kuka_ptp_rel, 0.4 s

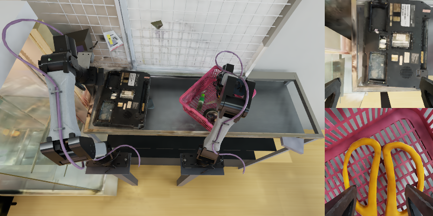R joints -17 112 68 -31 20 52, 362 -403 30, 14 -40 -91, -95 -30 -1, 53. L joints 12 74 91 -80 7 11, 273 269 301, 46 -2 -89, -1 -100 1, 90. Camera -175 -19 896, 47 -1 -88, 1 -100 2

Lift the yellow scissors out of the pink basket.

R: PTP_REL {A1 0.01, A2 1.17, A3 -0.90, A4 1.99, A5 0.00, A6 0.01}
R: GRIP(52.7)
